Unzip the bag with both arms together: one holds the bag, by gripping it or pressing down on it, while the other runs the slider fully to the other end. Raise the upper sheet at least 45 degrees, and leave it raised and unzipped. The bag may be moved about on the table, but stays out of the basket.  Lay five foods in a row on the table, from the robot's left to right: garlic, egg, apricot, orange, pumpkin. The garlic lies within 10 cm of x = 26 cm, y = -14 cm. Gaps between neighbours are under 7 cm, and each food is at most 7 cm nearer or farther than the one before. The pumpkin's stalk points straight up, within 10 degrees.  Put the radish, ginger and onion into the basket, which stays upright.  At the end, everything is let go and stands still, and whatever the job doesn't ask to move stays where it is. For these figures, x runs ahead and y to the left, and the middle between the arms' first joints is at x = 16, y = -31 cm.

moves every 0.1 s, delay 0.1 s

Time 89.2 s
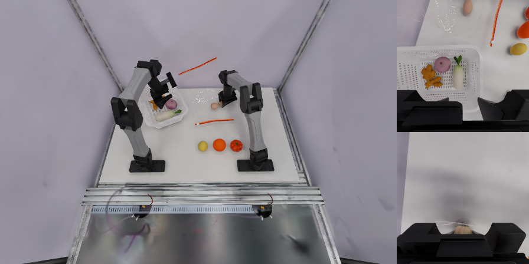C559 R531732446510599509532505406039 L436691415523597508539498408074

R494431494507499503490 L503495499
R482427485508496504490 L502496499
R472433475508493504490 L502498499
R455455455505489503490 L501498499
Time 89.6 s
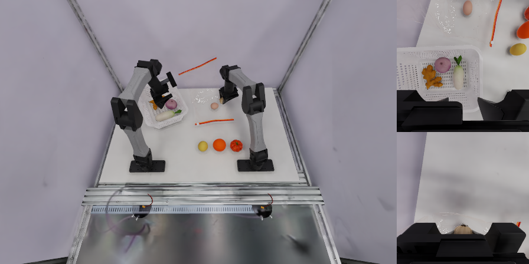C559 R529716444508599515534512407039 L436691415523597508539499408074

R444478439501485502490 L501498499
R440493431498484501490 L501498499
R440495436499485502490 L501498499
R440490442502487503490 L501498499
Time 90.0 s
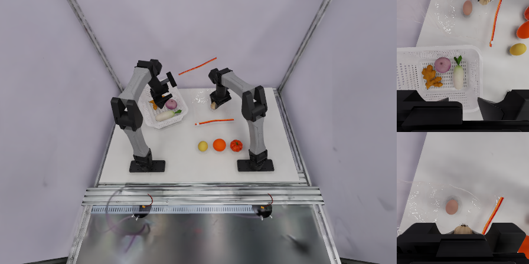C559 R512713422506599514553509416039 L436691415523597508539499408074

R441486444503488504490 L501498499
R440485443503488505490 L501498499
R441486442503488505490
R442489441502488504490
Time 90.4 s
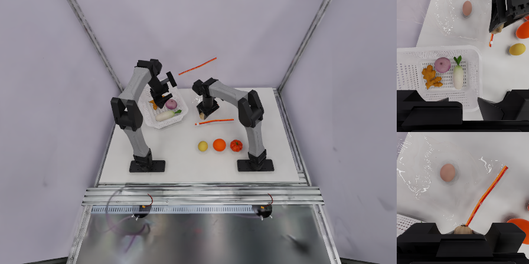C559 R493712402502599515567510427039 L436690414523597508538499408074

R443489440501488504490
R442489441501488504490
R441490442501488503490
R446497448500490502490
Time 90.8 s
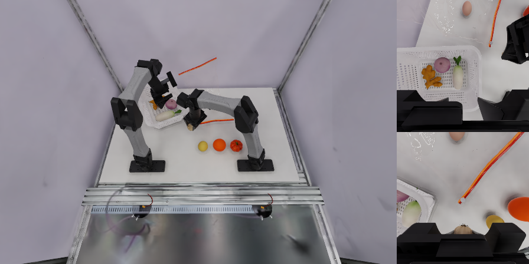C559 R475710381495598517579514441039 L436690414523597508539498408074

R455506453499492499490
R470515464498495497490
R478520475498498496490
R486528484498500496490
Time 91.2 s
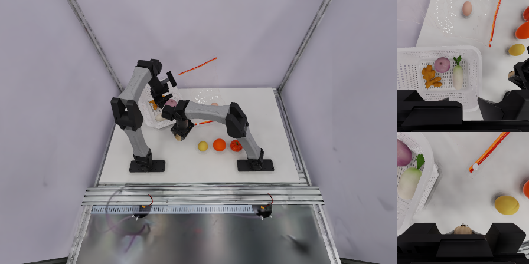C559 R463714368495599515585512449039 L436690414523597508539498408074

R487533488498501496490
R488537490499501496490
R489540491499501496490
R491536491499501497490
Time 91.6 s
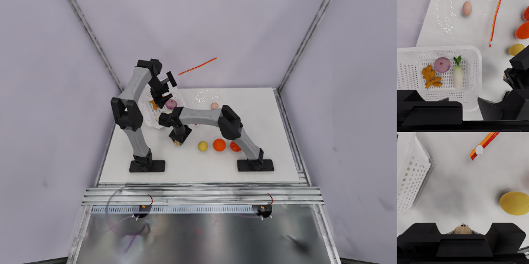C559 R461725365500599514586507450039 L436690414523597508539498408074

R493530492499502497490
R494518495
R493509496
R494504496
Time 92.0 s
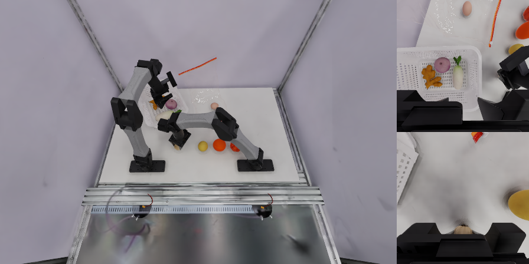C559 R460732364503599513586504449039 L436690414523597508539498408074

R495503496
R495503496
R496503496
R496503495
R496503495
R496503495
R496503495
R497503495
R496503495
R496503495
R496503495
R496503495
R496503496
R496502496
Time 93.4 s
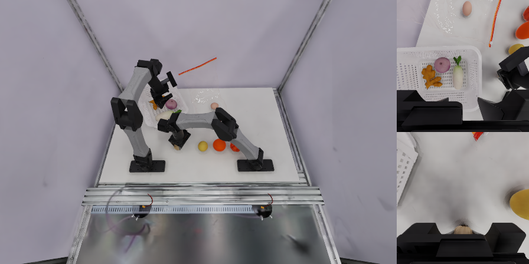C559 R460733364503599513586504448039 L436690414523597508539498408074

R497500498
R497497499
R497498499
R497497499
R497498499
R497497499
R497498499
R497497499
R497497499500500501528
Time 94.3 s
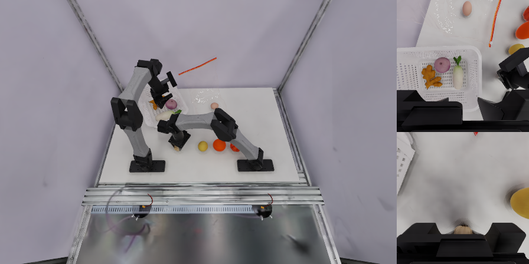C559 R460733364503599513585504448039 L436690414523597508539498408074

R497498499500500501528
R497497499500500501526
R497497499
R497497499
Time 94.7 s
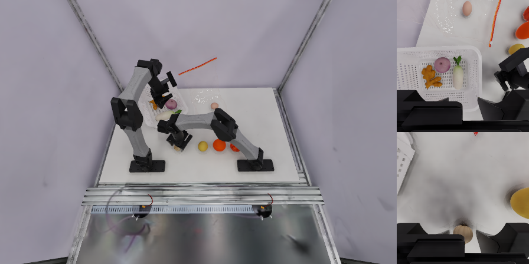C559 R460733364503599513585504448067 L436690414523597508539498408074

R497497499
R497498499
R497498499
R497498500
R497498500
R497483499
R497469497
R503457503500495501500
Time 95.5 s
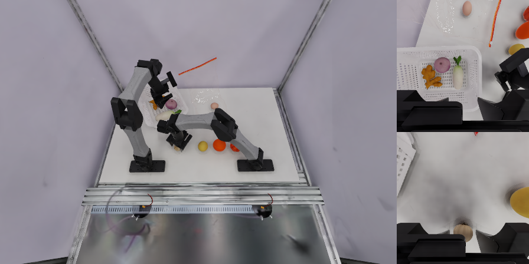C559 R459730363502599514585505448067 L436690414523597508539498408074

R512453508500490499500
R530462524501477497500
R543467539502467496500
R551472554503460497500
